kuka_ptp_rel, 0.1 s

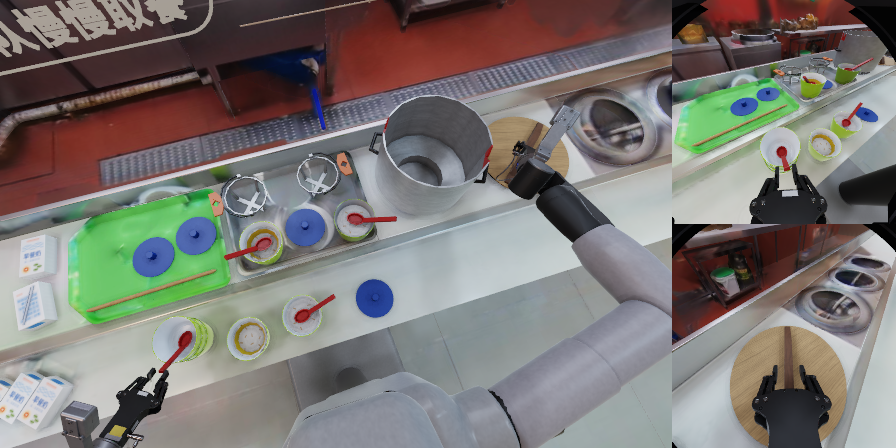R joints -65 101 44 -80 124 4 -48, 495 -681 68, 49 -65 -59, -80 -60 0, 40. L joints 74 30 -72 -126 -41 22 -60, 235 404 73, 68 -40 -62, -51 -86 0, 24. Camera 187 4 845, 32 -11 -94, -31 -95 0

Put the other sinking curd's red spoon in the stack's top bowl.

R: GRIP(40.4)
L: PTP_REL {A1 0.03, A2 -0.50, A3 -0.97, A4 0.02, A5 0.00, A6 0.12, A7 -1.10}
L: GRIP(23.7)
